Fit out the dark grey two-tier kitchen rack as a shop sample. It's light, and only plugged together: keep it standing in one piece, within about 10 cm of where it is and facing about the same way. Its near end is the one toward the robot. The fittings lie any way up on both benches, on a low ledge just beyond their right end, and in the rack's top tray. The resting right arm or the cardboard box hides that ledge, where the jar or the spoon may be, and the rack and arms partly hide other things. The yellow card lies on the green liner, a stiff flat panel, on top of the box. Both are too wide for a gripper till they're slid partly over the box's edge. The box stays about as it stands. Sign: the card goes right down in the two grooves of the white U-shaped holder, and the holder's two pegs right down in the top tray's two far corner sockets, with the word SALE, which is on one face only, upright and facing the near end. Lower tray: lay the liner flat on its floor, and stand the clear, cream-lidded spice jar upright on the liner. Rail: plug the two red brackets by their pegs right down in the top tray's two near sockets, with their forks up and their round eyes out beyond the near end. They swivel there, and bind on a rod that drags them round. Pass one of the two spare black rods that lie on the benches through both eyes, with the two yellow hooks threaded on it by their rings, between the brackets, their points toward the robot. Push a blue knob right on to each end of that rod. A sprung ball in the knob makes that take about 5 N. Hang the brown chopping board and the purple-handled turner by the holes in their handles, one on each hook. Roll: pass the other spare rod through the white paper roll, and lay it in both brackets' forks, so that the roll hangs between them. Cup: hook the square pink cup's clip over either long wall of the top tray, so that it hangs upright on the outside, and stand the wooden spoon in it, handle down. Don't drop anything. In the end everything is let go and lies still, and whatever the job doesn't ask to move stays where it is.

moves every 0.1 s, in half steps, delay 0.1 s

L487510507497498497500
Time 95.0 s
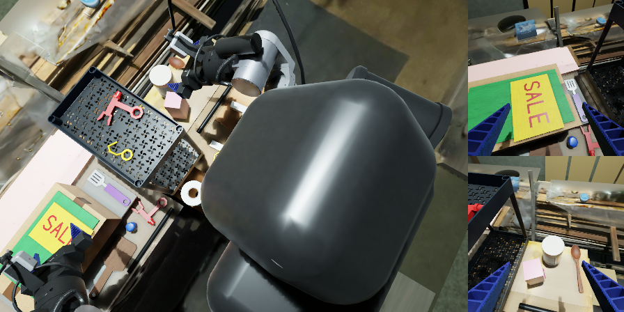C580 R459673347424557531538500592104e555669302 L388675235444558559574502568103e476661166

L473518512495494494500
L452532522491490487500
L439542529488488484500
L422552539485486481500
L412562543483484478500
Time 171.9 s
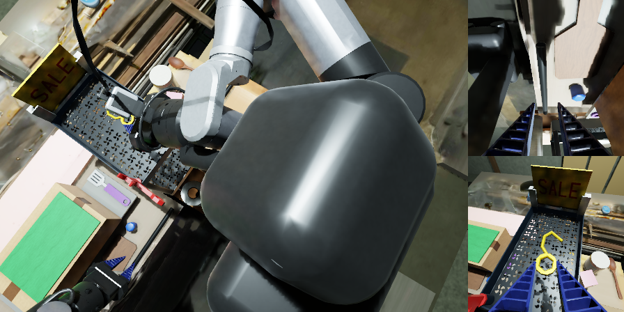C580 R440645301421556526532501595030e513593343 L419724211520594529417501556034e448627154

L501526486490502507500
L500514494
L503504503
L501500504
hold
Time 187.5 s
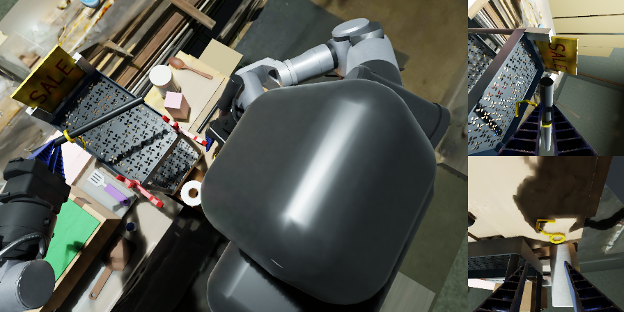C580 R483724292466586463571497429054e571646340 L407638287483549586476414544014e439623167

R514528477506492500500e505522476
R506514492e506514483
R502504496
R498500504
hold
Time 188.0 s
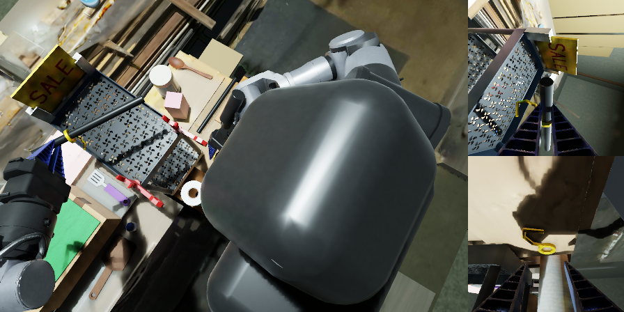C580 R485728287467588464574500433054e571650336 L407638287483549586476414544014e439623167

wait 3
R497504500
R496508496497500500500
R496506496
R497506494497498500500
R495508491494498500500
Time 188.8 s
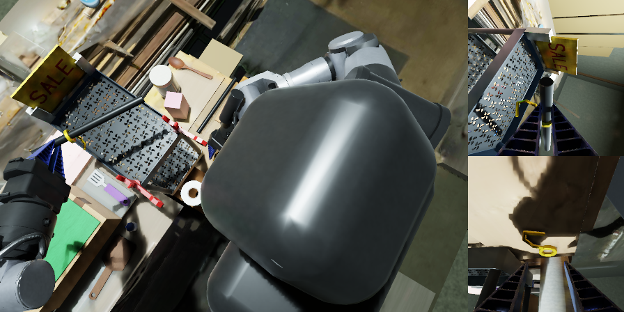C580 R485730288468587463574499433054e571650336 L407638287483549586476414544014e439623167

R495506491
R495506494
R495508491497498500500
R496506493
R497506494496498498500
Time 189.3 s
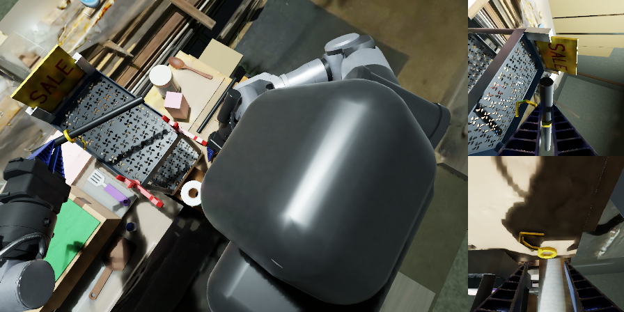C580 R484731286468586461575497434054e569651335 L407638287483549586476414544014e439623167

R496508490
R495508494497500500500
R497506494
R497508497
R497510494
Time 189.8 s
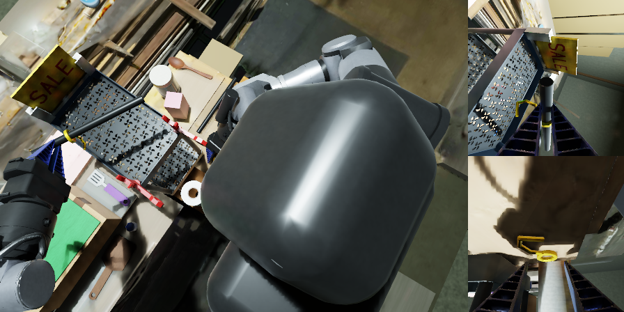C580 R483733285469586459575495434054e567652335 L407638287483549586476414544014e439623167

R497510494
R497510494
R497508497
R499508499
R501510499
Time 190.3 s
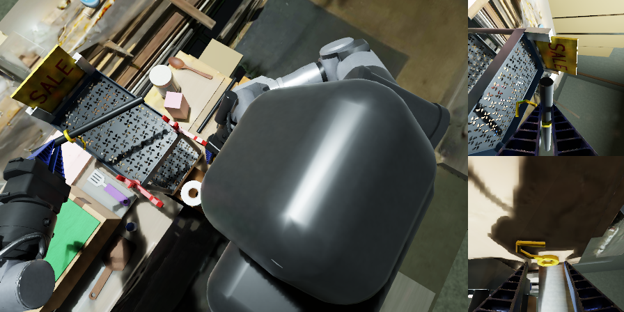C580 R482735285468585458575496434054e567653334 L407638287483549586476414544014e439623167

R500500500
R500500500500500500500
hold
hold
hold
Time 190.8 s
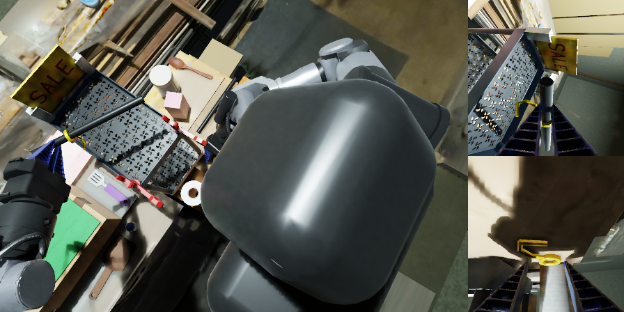C580 R482735285468585458575496434054e566653334 L407638287483549586476414544014e439623167

R501498499
R503498500500500500460
R501500501500500500460
R501500501500500500460
R500500500500500500472
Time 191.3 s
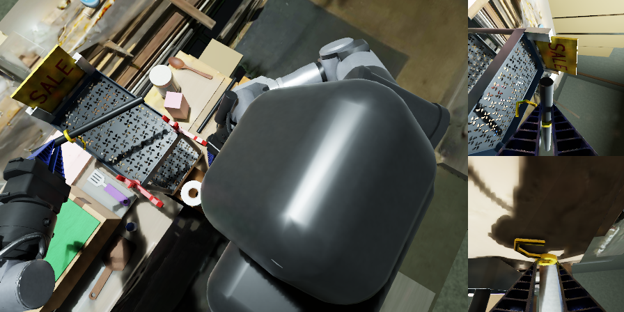C580 R482735285468585458575496434029e566653334 L407638287483549586476414544014e439623167

R500500500500500500472
R500500500500500500472
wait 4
R501480501 L487486501501494499490
R503458503 L476472503500488497490
R498434510497502503490 L466460501500482500490
R495422515493502507490 L462458503500480500490
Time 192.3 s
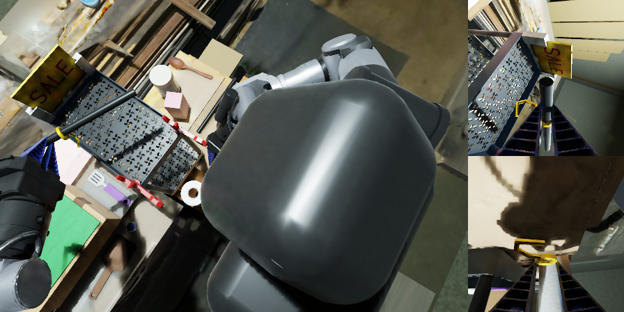C580 R482730285468585458575495434029e568651336 L404634287478548585472414542014e438622168

R487412531482508513490 L476470503500486500490
R480406546472514520490 L483480502500492500490
R476402560468518524490e555470507 L492494500
R475400564468520524490e551484491 L494498500
R475398564465520524490
